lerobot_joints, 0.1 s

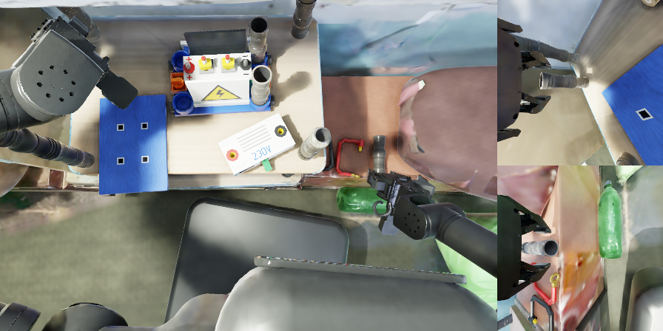R joints -11 -51 73 -74 99 0 21, 320 -364 -289, 50 -1 -87, 3 100 0, 63. L joints -129 56 -161 -119 -29 37 -67, 481 460 135, 38 60 -71, -84 54 0, 62. Camera 168 55 730, 16 1 -99, 5 -100 0
{"right_j1.pos": -11.4, "right_j2.pos": -51.1, "right_j3.pos": 72.7, "right_j4.pos": -73.9, "right_j5.pos": 98.9, "right_j6.pos": -0.1, "right_j7.pos": 21.1, "right_grip.pos": 60, "left_j1.pos": -129.2, "left_j2.pos": 56.5, "left_j3.pos": -161.4, "left_j4.pos": -119.2, "left_j5.pos": -28.8, "left_j6.pos": 37.3, "left_j7.pos": -66.8, "left_grip.pos": 59}

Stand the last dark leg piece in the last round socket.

{"right_j1.pos": -11.8, "right_j2.pos": -49.5, "right_j3.pos": 72.7, "right_j4.pos": -71.2, "right_j5.pos": 99.3, "right_j6.pos": -0.1, "right_j7.pos": 20.0, "right_grip.pos": 60, "left_j1.pos": -127.8, "left_j2.pos": 56.3, "left_j3.pos": -161.1, "left_j4.pos": -118.2, "left_j5.pos": -28.7, "left_j6.pos": 37.5, "left_j7.pos": -65.9, "left_grip.pos": 60}
